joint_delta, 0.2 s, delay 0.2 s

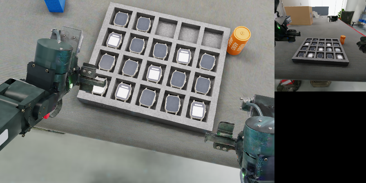R joints 13 84 49 -12 10 10, 384 -187 149, 65 -1 -76, 0 100 -2, 52. L joints -13 97 63 -14 -8 -4, 445 205 152, 65 0 -76, 2 100 2, 40. Camera 178 1 803, 34 8 -94, 22 -97 0

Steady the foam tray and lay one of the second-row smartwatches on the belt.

R499665684359478532499 L494701778288517484501
